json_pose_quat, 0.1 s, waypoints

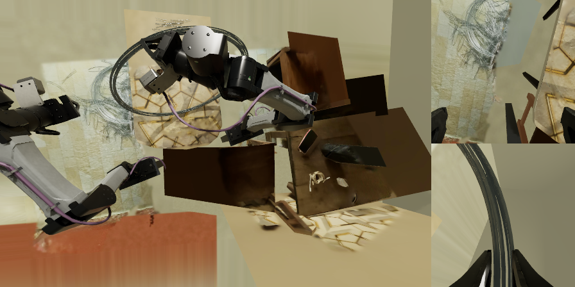R 265 5 488, 74 62 -25, 13 23 96, 16. L 275 351 297, 43 -2 -90, -1 -100 2, 90. Camera -9 -9 875, -1 -14 -99, -36 -92 13
{"right": {"position": [0.265, 0.005, 0.488], "rotation": [0.286, 0.302, 0.730, 0.543], "gripper": 0.016}, "left": {"position": [0.275, 0.351, 0.297], "rotation": [0.012, 0.975, -0.005, 0.220], "gripper": 0.090}}

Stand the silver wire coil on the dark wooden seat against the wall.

{"right": {"position": [0.265, -0.002, 0.518], "rotation": [0.298, 0.307, 0.694, 0.579], "gripper": 0.000}}
